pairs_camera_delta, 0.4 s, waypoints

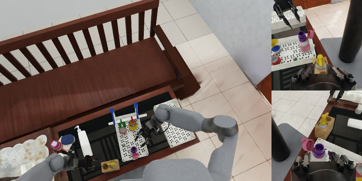R 14 351 1267, -50 75 43, -69 -64 32, 47. L -210 449 1197, 72 25 65, 3 92 -39, 29. Camera 1461, -1 -44 -90

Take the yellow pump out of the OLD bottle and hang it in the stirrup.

R: position x=+0 y=+0 z=+0 grip=+1 | L: position x=+1 y=+6 z=+12 rotation rx=-3.8 ry=-0.7 rz=-1.1 grip=-1
